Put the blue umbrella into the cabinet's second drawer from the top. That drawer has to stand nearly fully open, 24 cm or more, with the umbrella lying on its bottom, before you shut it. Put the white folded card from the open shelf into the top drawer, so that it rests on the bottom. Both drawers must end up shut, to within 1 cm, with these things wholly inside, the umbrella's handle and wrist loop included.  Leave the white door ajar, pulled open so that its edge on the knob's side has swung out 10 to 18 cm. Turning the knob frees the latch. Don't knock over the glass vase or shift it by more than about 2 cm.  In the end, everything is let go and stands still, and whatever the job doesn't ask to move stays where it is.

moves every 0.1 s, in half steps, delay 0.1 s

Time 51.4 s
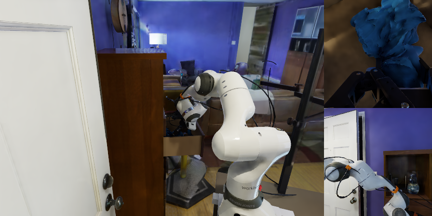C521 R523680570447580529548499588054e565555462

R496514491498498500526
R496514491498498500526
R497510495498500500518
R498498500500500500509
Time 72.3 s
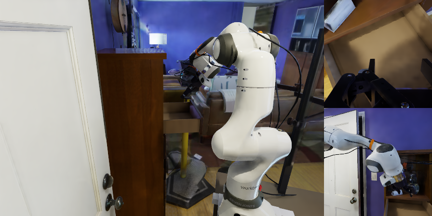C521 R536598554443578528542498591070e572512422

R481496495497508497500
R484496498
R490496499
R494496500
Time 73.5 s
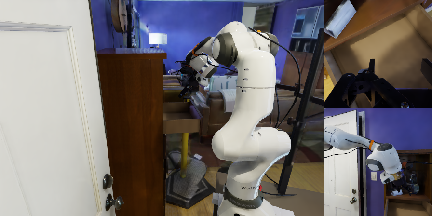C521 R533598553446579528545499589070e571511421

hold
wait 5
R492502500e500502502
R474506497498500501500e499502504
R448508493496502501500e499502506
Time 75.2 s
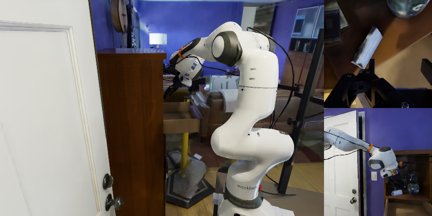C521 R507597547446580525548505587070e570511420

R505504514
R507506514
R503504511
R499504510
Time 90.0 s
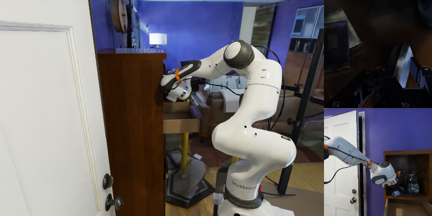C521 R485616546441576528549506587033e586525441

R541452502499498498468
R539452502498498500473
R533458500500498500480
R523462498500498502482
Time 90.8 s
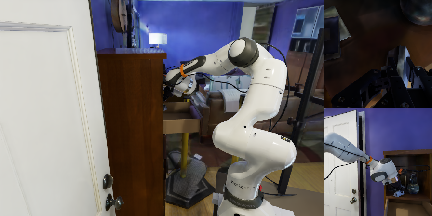C521 R494611548443577528550505587019e588523438

R510468494
R506472493
R500474492
R498474491
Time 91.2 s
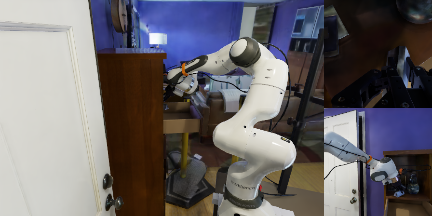C521 R495610548443577528550506586019e590522437

R498474491
R498476491
R500478494
R501486496
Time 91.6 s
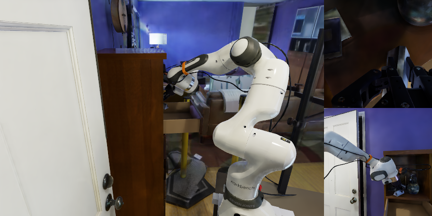C521 R495608548441576527549507587019e590522436

R502494499
hold
hold
hold
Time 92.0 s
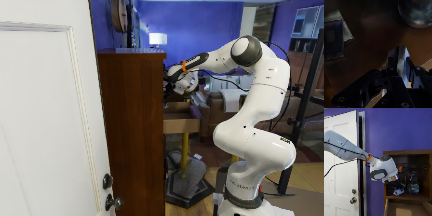C521 R495607547441576527549507587019e590521435

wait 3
R520504509500498500490
R543502519
R567504530500494500490
R581502537500492500490
R576500540500492502490
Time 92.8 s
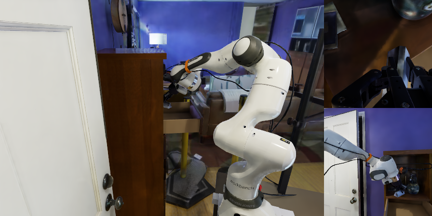C521 R504608550443578526548505588019e593522435

R568514542501490504490
R561530545500490506490
R538532537500492506490
R526554534501492504490
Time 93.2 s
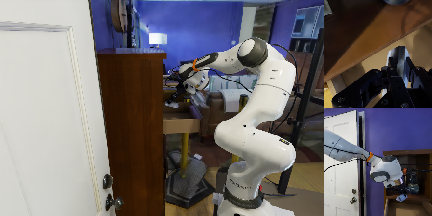C521 R515610554441577524545506589018e598524436

R515574531500492502490
R508576527500492500490
R501588529500494500490
R496592532502494500490
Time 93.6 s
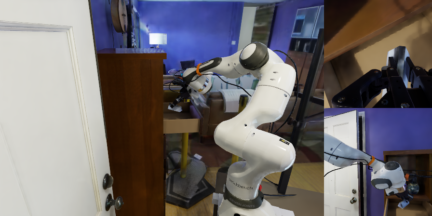C521 R519620555440577521542508591018e602530440

R493592533504496501490
R492572531
R491566529
R491558527
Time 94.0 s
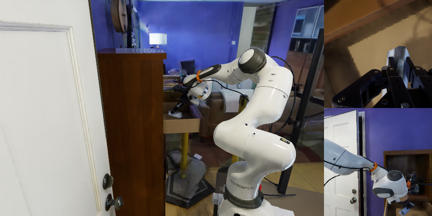C521 R519630556439577520540508591018e603535445

R492554525504498499490
R492550523
R490544522
R490540522
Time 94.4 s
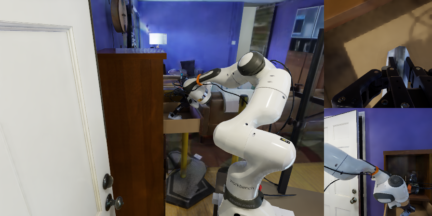C521 R519635557439576519539508592018e604539447

R491538520
R491538520
R491538518
R491536518
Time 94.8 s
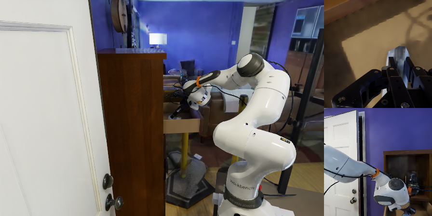C521 R519638557438576519539509592018e604540448

R491530518
R491526518
R491522518
R494520517
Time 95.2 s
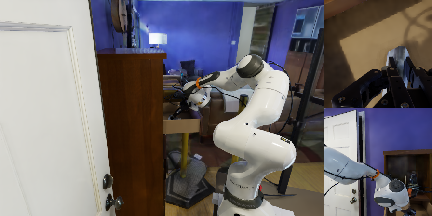C521 R519640558438576520539508592018e604542449

R492518514
R494512509
R497506505
hold
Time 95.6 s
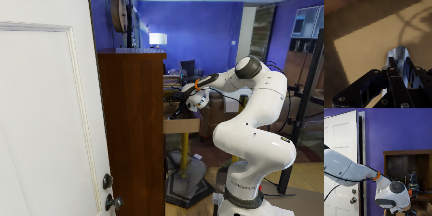C521 R517642560439576521538506592018e603544451

R502502499
R503502497
R503502497
R503502497
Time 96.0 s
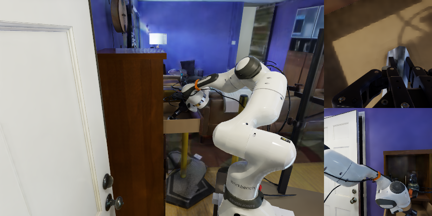C521 R517642560439576521539506592018e603544451

R503502497
R503502497
R501502496
R501502496
R501502496
R501502496
R501502496
R501502496
R501502496
hold
R501500496500500500528
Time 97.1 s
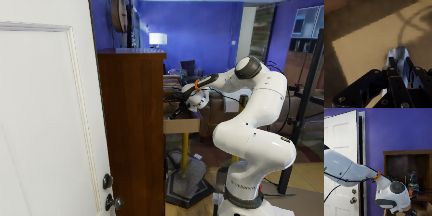C521 R518642560439576521540506592018e603544451

R501500496500500500528
R501500496500500500527
R500498498500500500525
R500492502500500500516
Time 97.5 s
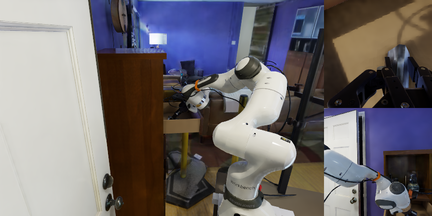C521 R518644559439577520539507592034e603544451

R499488506502500500507
R499488506
R499488506
R499488506
R497490503
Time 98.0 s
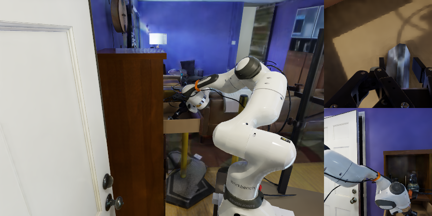C521 R518643559439577521540507592045e603544451

R498494501
hold
hold
R505478497
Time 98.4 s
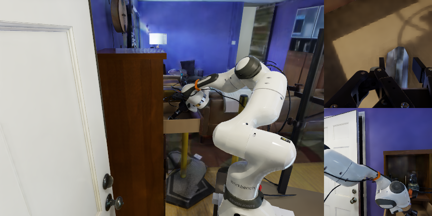C521 R518642560439577521539506592045e603544451

R509456496
R523422498500496500500
R536396495500492502500
R551384501503484503500
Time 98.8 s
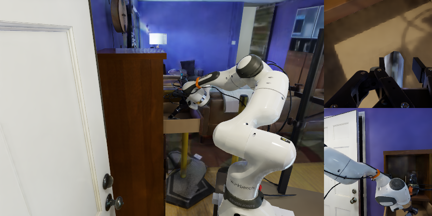C521 R519634561438576522539505592045e605541448

R564382508505478505500
R568386516509470506500
R569388522510468509500
R544422515508474510500
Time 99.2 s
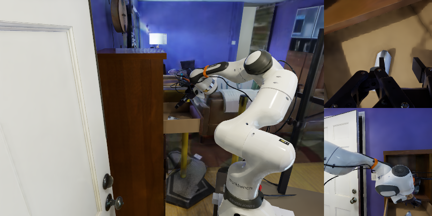C521 R530616563437575518529502596045e609537443

R518456511506482510500
R495484503504488509500
R485498500501490511500
R486500498501492511500
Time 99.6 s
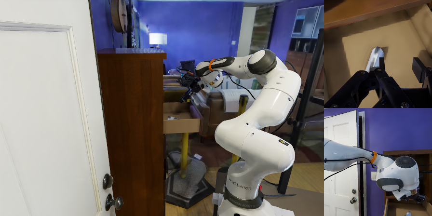C521 R534610564436575517525500597045e611537442

R488500499500492508500
R491498502500494508500
R495496503500496506500
R497496505
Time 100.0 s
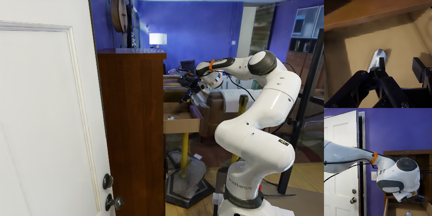C521 R533611564432572515522500598045e612538442

R497498503
hold
hold
hold
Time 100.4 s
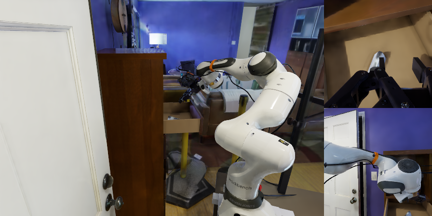C521 R532610564431571515521500598045e612539443

hold
R504500499
R504500499
R504500499
R503502497
R503502497
R503502497
R503502497
R503502497
R503502497
R503502497
R503502497
R503502497e475474494
R503502497e453456492
Re428442492
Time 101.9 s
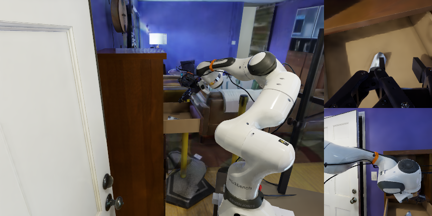C521 R532610564430570514522502598045e609537443

R500500500502500492500e411436492
R498494501502500492500e401438491
R496492501e399446492
R498494501e403458493
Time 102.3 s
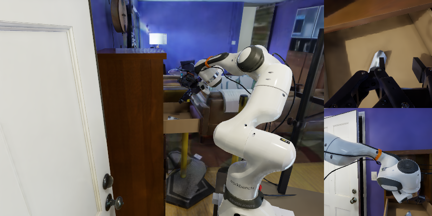C521 R532611564432572515522501597045e600530442

Re405470498
R500510502
R498516501
R495518503
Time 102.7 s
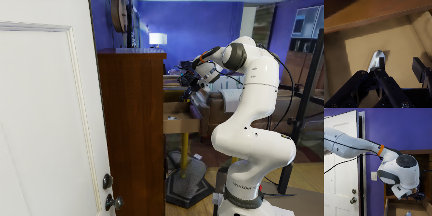C521 R533608564434573516522499597045e586524440

R497514503499498506500
R497510503
R495504505
R495498505
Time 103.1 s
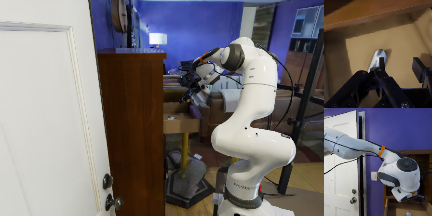C521 R533611563433572515522500598045e586525440

R495496505
R497496503
hold
hold
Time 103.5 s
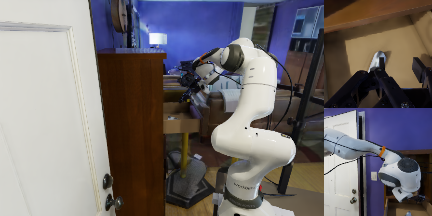C521 R532610564432572515521500598045e586525441

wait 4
R523500506501496504500
R548498512500494508500
R576498519501490513500
R594498526502486517500
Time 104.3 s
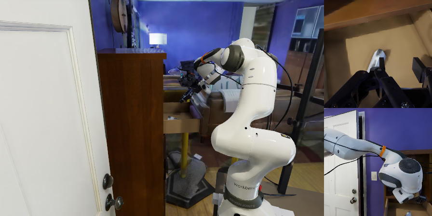C521 R537610565430571513519501598045e588527443

R599500532503484519500
R573502529504488516500
R571502531504488516500
R569502530503486513500
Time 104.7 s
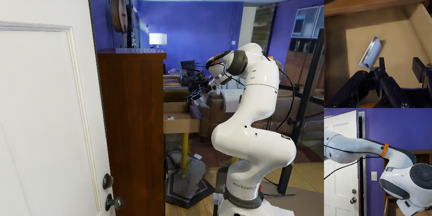C521 R549610567425565509514502599045e594533446

R579498531502484515500
R569500528504488509500
R577512530503488511500
R581520529503486511500
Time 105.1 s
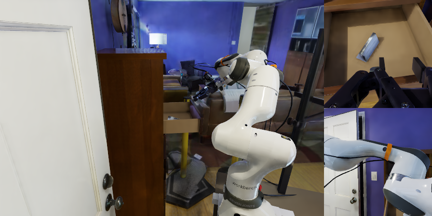C521 R559609570419559505507502600045e600542451

R577522528502486509500
R567548528502490507500
R553574526502492507500
R536574522503494503500
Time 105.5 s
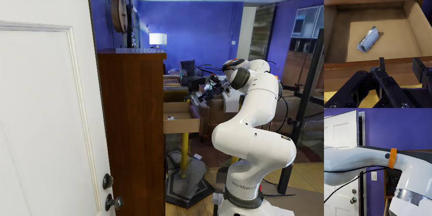C521 R569614573415553500501501600045e604555457

R516584517
R500588515
R493582511
R479564509501500494500
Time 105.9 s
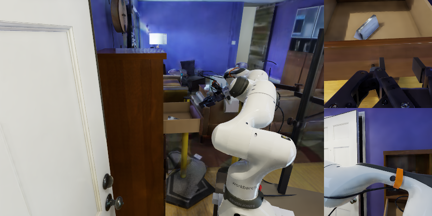C521 R570626573414550498498501600045e605565460

R470546511502502492500
R459526508502502492500
R451512504502502492500
R440506499502502492500
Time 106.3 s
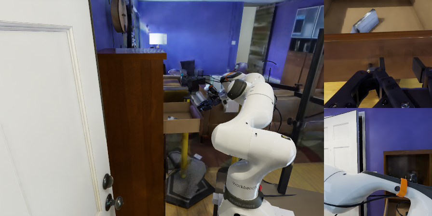C521 R565632574414550497498501600045e604567461

R433498495501504494500
R416496491
R400494489
R398494488
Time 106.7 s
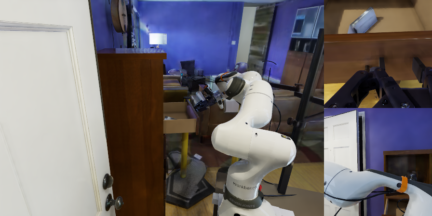C521 R556633575415552498498501600045e601564461

R394494487
R394492485
R401492485
R401492485
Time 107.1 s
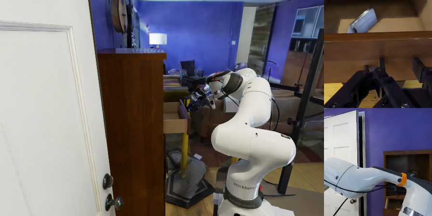C521 R542633574415552498498500600045e597560461

R399492484
R403492485
R401492485
R399494484
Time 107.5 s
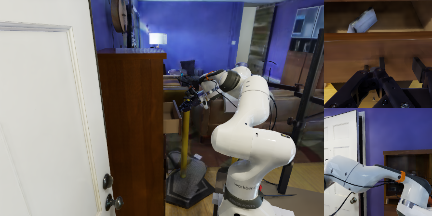C521 R526633573414552498497499600045e592557462

R403494485497504497500
R411494485497506497500
R421494486497506497500
R435492487497506497500
